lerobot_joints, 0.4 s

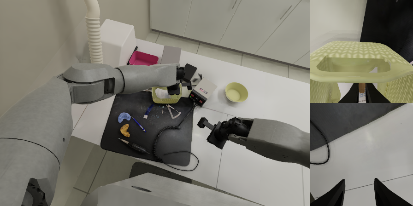R joints -63 -56 111 115 -61 -54 -7, 352 -166 141, 3 9 -100, 93 -38 0, 40. L joints 55 23 -93 -62 18 51 41, 592 64 52, -1 0 -100, -96 -27 1, 9. Torso joints -136. Base. Head 14 66. Camera 145 72 878, 40 9 -91, 23 -97 1
{"right_j1.pos": -63.1, "right_j2.pos": -55.6, "right_j3.pos": 111.4, "right_j4.pos": 115.2, "right_j5.pos": -61.4, "right_j6.pos": -54.3, "right_j7.pos": -7.3, "right_grip.pos": 44, "left_j1.pos": 55.1, "left_j2.pos": 22.6, "left_j3.pos": -93.0, "left_j4.pos": -61.9, "left_j5.pos": 18.3, "left_j6.pos": 51.0, "left_j7.pos": 41.2, "left_grip.pos": 10, "t1.pos": -136.3, "forward.pos": 0.0, "left.pos": 0.0, "turn_left.pos": 0.0, "pan.pos": 14.2, "tilt.pos": 65.8}

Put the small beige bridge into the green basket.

{"right_j1.pos": -63.1, "right_j2.pos": -55.6, "right_j3.pos": 111.4, "right_j4.pos": 115.2, "right_j5.pos": -61.4, "right_j6.pos": -54.3, "right_j7.pos": -7.3, "right_grip.pos": 44, "left_j1.pos": 54.5, "left_j2.pos": 21.9, "left_j3.pos": -93.0, "left_j4.pos": -60.2, "left_j5.pos": 18.3, "left_j6.pos": 49.9, "left_j7.pos": 40.9, "left_grip.pos": 0, "t1.pos": -136.3, "forward.pos": 0.0, "left.pos": 0.0, "turn_left.pos": 0.0, "pan.pos": 14.2, "tilt.pos": 65.8}
